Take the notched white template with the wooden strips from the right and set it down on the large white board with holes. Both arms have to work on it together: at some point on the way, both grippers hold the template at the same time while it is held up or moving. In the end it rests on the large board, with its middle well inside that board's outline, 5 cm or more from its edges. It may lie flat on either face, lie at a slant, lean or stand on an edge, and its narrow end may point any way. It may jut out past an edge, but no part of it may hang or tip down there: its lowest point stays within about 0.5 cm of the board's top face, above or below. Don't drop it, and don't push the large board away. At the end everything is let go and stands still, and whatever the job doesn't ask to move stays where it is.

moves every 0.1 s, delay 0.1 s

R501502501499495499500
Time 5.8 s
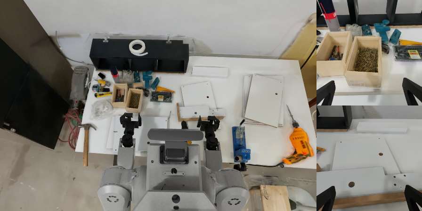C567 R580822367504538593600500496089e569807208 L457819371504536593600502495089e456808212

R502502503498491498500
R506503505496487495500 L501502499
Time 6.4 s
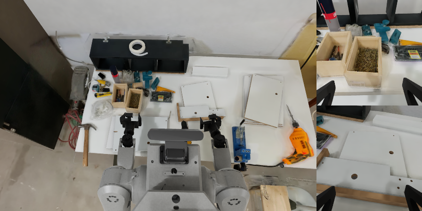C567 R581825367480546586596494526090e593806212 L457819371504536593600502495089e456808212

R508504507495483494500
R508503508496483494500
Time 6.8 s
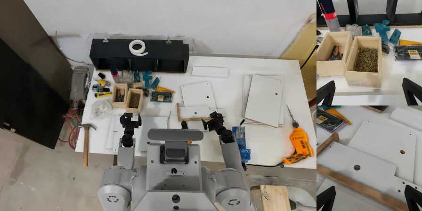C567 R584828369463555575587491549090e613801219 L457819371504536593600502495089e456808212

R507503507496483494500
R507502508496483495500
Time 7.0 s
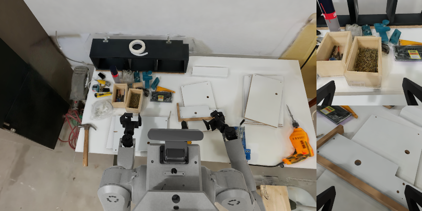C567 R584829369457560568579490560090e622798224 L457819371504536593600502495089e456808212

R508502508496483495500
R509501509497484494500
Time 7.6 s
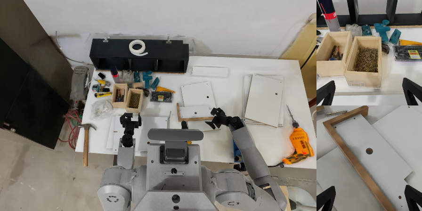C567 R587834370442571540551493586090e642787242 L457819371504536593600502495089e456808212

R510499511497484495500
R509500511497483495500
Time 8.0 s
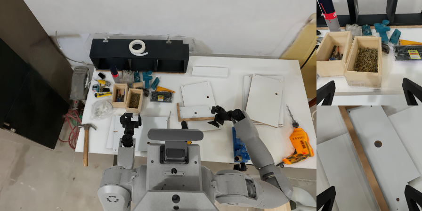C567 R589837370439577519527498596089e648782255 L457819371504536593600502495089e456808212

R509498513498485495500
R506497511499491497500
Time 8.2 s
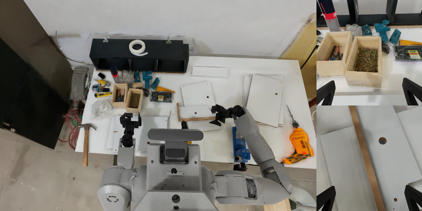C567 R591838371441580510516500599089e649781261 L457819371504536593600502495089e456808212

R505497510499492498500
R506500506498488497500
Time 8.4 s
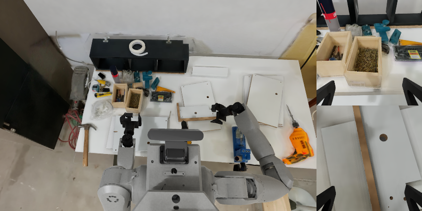C567 R592837373441581506511501599089e649780265 L457819371504536593600502495089e456808212

R504501506498489497500
R504497511499491498500
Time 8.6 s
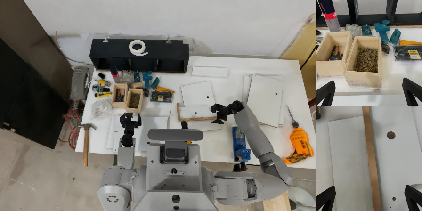C567 R593839372443582498502504600089e648780268 L457819371504536593600502495089e456808212

R504498509499490498500
R501498507500494499500
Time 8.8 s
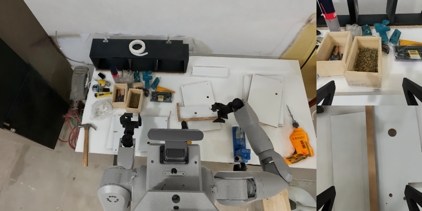C567 R595839373446584493495506600089e648779272 L457819371504536593600502495089e456808212

R497497506
R498499502
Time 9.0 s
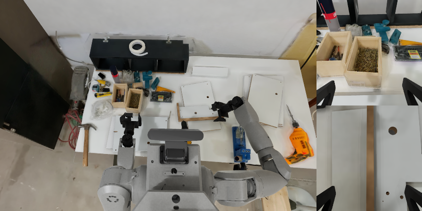C567 R595839374446584492494505600089e648779273 L457819371504536593600502495089e456808212

R498498502
R497498502
R497498502
R498499501
hold
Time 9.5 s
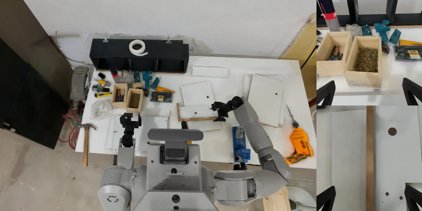C567 R595839374446584492494505600089e648780273 L457819371504536593600502495089e456808212

hold
hold
R497507500500500500460
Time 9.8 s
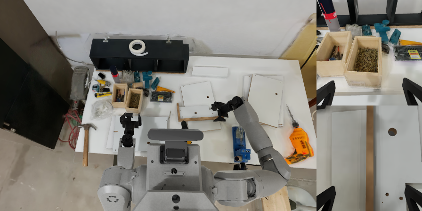C567 R594839374446584492494505600089e648780273 L457819371504536593600502495089e456808212

R494514499500500500460
R491519497500500500463
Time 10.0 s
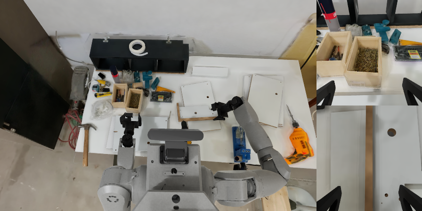C567 R594840375446584493494505600053e647780274 L457819371504536593600502495089e456808212

R492520497499500500483
R494517497
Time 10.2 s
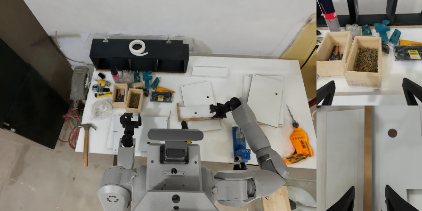C567 R592844374445583493494505600036e645782274 L457819371504536593600502495089e456808212

R496514498
R497510499
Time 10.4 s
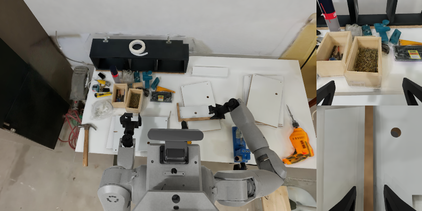C567 R590846374445583492494505600036e644783274 L457819371504536593600502495089e456808212

R499509499
R499509498
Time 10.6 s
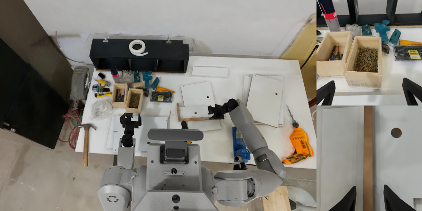C567 R590848374445583492494505600036e643784274 L457819371504536593600502495089e456808212

R498509498
R498509498
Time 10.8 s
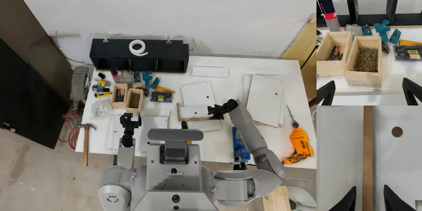C567 R590849374445583493494505600036e643784274 L457819371504536593600502495089e456808212

R498510498
R499507498
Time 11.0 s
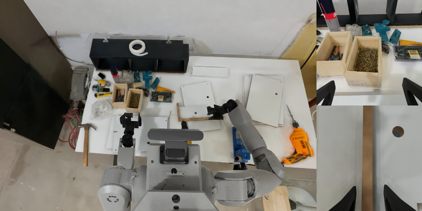C567 R589851374445583492494505600036e642785274 L457819371504536593600502495089e456808212

R500504498
R501501499
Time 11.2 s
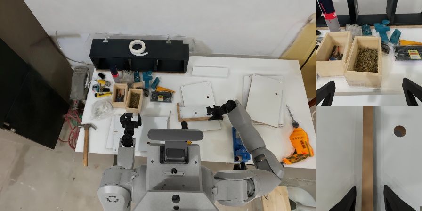C567 R589851374445583492494505600036e642785274 L457819371504536593600502495089e456808212

R501501499
R502501499
R501501499
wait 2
R501501500500501500465
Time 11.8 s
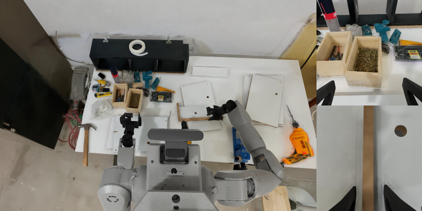C567 R589852374445583492494505600036e642785274 L457819371504536593600502495089e456808212

R501501500500500500465
R500501499500500500480
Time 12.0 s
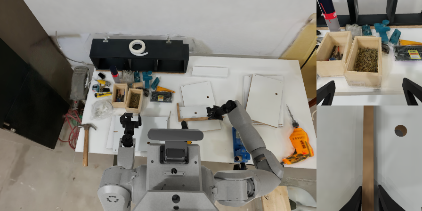C567 R589852373445583492494505600014e642785274 L457819371504536593600502495089e456808212

R501500500500500500487
R501500500500500500487
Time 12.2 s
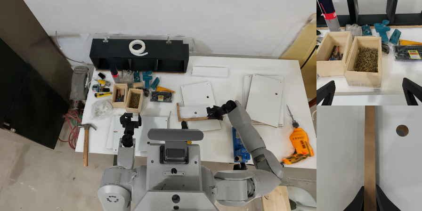C567 R589852373445583492494505600014e642785274 L457819371504536593600502495089e456808212

R500500500500500500487
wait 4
R500489505501501501490 L498497503499500500461
R500477510 L497494505498500500461
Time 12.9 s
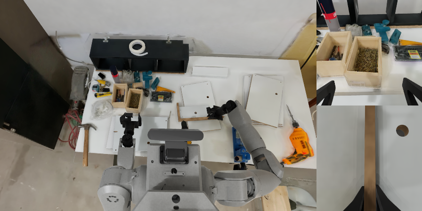C567 R589852373445583492494505600014e642785274 L457820371504538593600502495074e456808213

R499467514 L496491508498500500476
R498458519502501502490 L495488510498500500500
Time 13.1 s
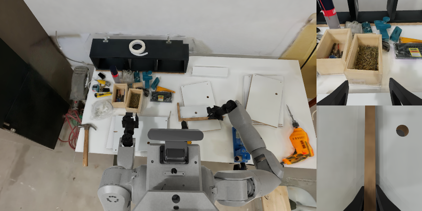C567 R590850373446584490495508600014e642785274 L456819372503540592600502496047e456809214

R497452525505502503490 L496487511
R496453523504502503490 L496486512498500500500
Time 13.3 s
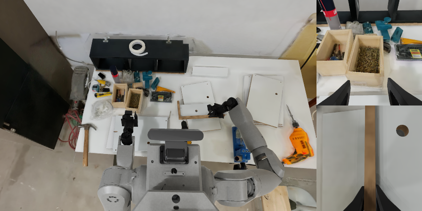C567 R589841378445583494496505600014e643783276 L456817374503541591600502496049e456810217

R493456518503501502490 L495486512496500500500
R490457517503500502490 L494484514497500500500
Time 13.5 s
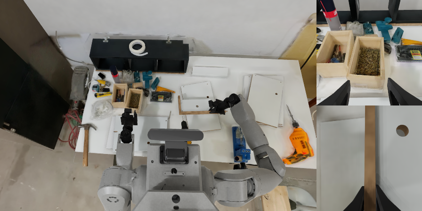C567 R589835380445583495497505600014e644782278 L455816376503545589600501496049e455811221

R483458515503500503490 L494483515498500500500
R478458515504501503490e504490514 L494484514497500500500
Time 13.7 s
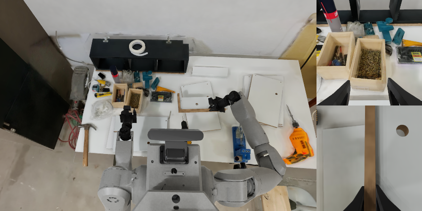C567 R587829383444583495497504600014e644781280 L454813379503547588600501496049e455812225

R475459513504501503490e504490514 L495484514497501500500e487506524
R471464508504500502490 L494483515497501500500e486506525
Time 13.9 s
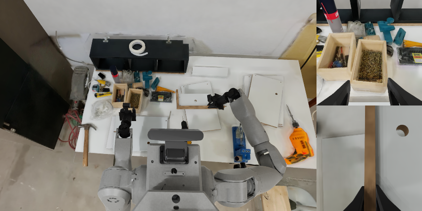C567 R582823385443582498499502600014e644780282 L454811381504549587600500495049e453814229

R469470505504501501490 L493484514497500501500
R464475503504501501490 L492483514497499501500
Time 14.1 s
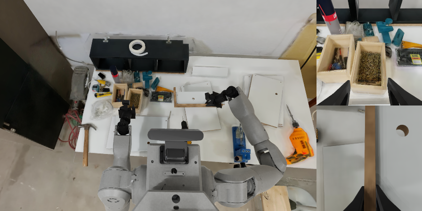C567 R578818386444583500500500600014e644780284 L452808383504552585600501495049e452815234

R459481498503500502490 L494484514497500501500
R456484496503499503490 L494484514497500500500
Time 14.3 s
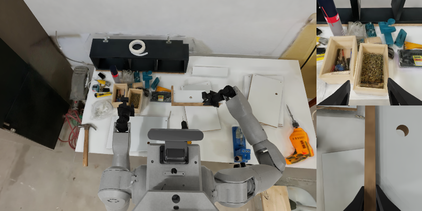C567 R571816385444583502501499600014e643781285 L451806386503554584600499497049e448815238

R457485496503499502490 L492485514496501502500e397481530
R458487495503500502490 L489484516494501502500e391473537
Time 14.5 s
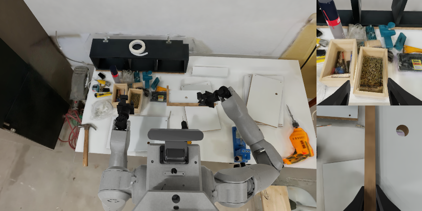C567 R563815384444583502501498600014e640783286 L451804387504554584600499496049e439814241

R459486496503500502490 L489481518493501502500e396468544
R458487495503500502490 L488480519493501502500e402465548
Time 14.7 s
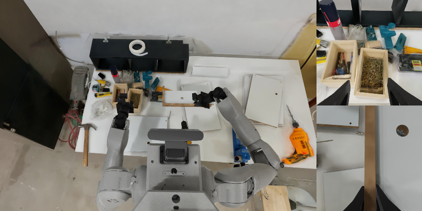C567 R556814383444583504502497600014e638785287 L451801389505555583600498496049e428812245

R458488495503499501490 L487480518493501503500e413464547
R458487495503499502490 L486481518493500503500e424465545
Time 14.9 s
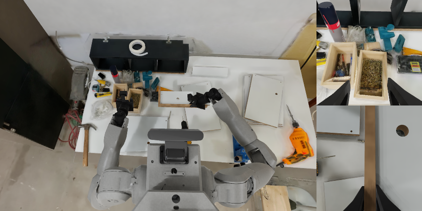C567 R549814381445583505502496600014e635787288 L451799391505557582600498495049e419809250

R458486495503500502490 L486482517493500503500e436467542
R458486496504500502490 L487483515495500503500e449471536
